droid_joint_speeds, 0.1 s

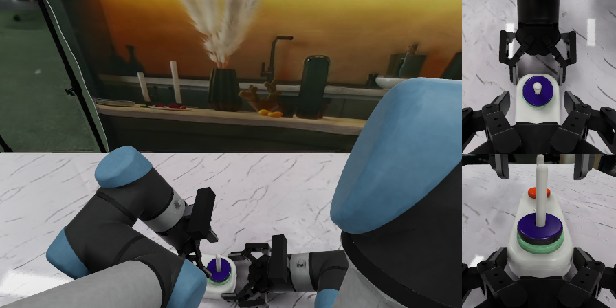R joints -203 -66 148 -143 -29 -123, 374 -1 27, 13 90 -42, 99 -14 1, 83. L joints -210 -89 135 -147 -114 65, 379 39 118, -6 -43 -90, -99 13 0, 70. Camera 79 -9 727, 70 0 -71, 0 -100 0

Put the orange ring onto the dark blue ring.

[0.00, 0.00, 0.00, 0.00, 0.00, 0.00, 0.49, 0.60, 0.02, -0.10, 0.36, -0.06, 0.66, 0.18]
